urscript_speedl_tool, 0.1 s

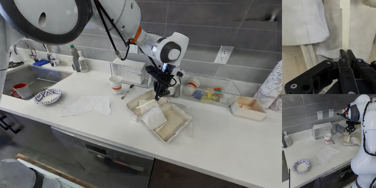R 107 437 512, -22 96 -14, -44 3 90, 7. Camera 682, 2 62 78, 100 -3 0

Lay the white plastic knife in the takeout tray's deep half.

speedl(in_tool([-0.003, 0.002, 0.017, 0.00, 0.00, 0.00]), a=5)
rq_move(255)
